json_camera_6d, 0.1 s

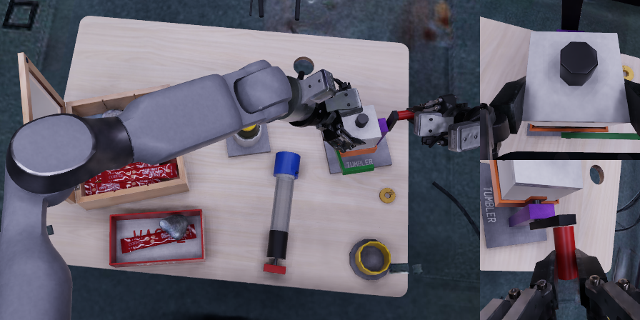R 338 -90 1067, -33 -19 92, -13 -96 -24, 19. L 239 -67 1089, 70 14 70, 15 93 -33, 70. Camera 1165, 0 -29 -96
{"right": {"position": [0.338, -0.090, 1.067], "rotation": [-0.934, 0.199, -0.297, -0.128, -0.962, -0.240], "gripper": 0.019}, "left": {"position": [0.239, -0.067, 1.089], "rotation": [0.701, -0.336, -0.629, 0.149, 0.931, -0.332], "gripper": 0.070}}

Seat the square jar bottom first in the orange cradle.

{"right": {"position": [0.338, -0.090, 1.067], "rotation": [-0.934, 0.199, -0.296, -0.129, -0.963, -0.239], "gripper": 0.000}, "left": {"position": [0.239, -0.067, 1.091], "rotation": [0.701, -0.339, -0.627, 0.149, 0.930, -0.336], "gripper": 0.029}}
